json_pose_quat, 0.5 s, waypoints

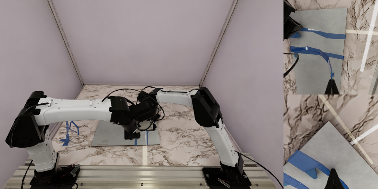R 297 -55 25, 3 5 -100, -65 -75 -6, 0. L 157 33 129, 27 -16 -95, -96 -9 -26, 1. Camera -160 7 647, 77 -1 -64, 0 -100 2
{"right": {"position": [0.297, -0.055, 0.025], "rotation": [0.028, -0.937, 0.349, -0.007], "gripper": 0.000}, "left": {"position": [0.157, 0.033, 0.129], "rotation": [0.033, -0.721, 0.675, -0.155], "gripper": 0.001}}

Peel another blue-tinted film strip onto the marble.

{"right": {"position": [0.291, -0.061, -0.005], "rotation": [0.009, -0.937, 0.348, -0.002]}, "left": {"position": [0.197, 0.093, 0.139], "rotation": [0.067, -0.709, 0.694, -0.107], "gripper": 0.000}}
